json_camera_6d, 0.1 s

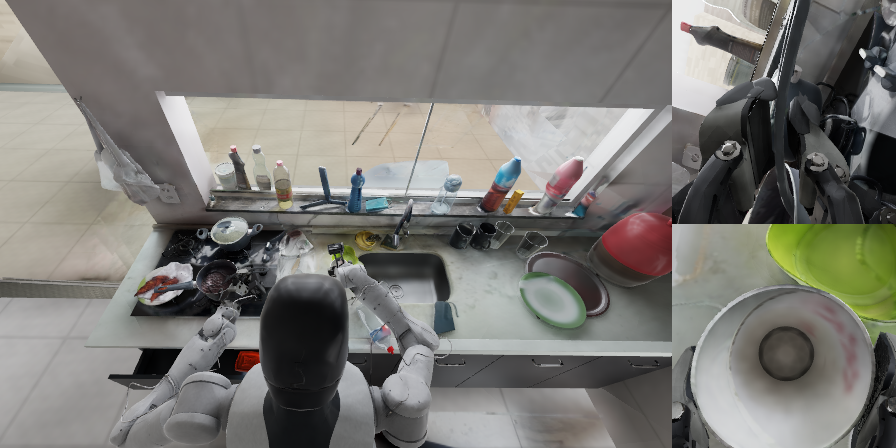R 13 202 1241, -18 3 98, 97 -17 19, 94. L -358 189 1118, 22 -76 62, 35 65 67, 6. Camera 1291, 3 -67 -74
{"right": {"position": [0.013, 0.202, 1.241], "rotation": [-0.176, -0.984, -0.005, 0.967, -0.174, 0.187], "gripper": 0.094}, "left": {"position": [-0.358, 0.189, 1.118], "rotation": [0.910, -0.072, -0.409, 0.354, 0.649, 0.673], "gripper": 0.006}}

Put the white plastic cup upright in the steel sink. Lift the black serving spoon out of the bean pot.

{"right": {"position": [0.018, 0.176, 1.214], "rotation": [-0.176, -0.984, -0.015, 0.967, -0.176, 0.186], "gripper": 0.053}, "left": {"position": [-0.350, 0.164, 1.090], "rotation": [0.911, -0.064, -0.408, 0.351, 0.641, 0.682], "gripper": 0.000}}
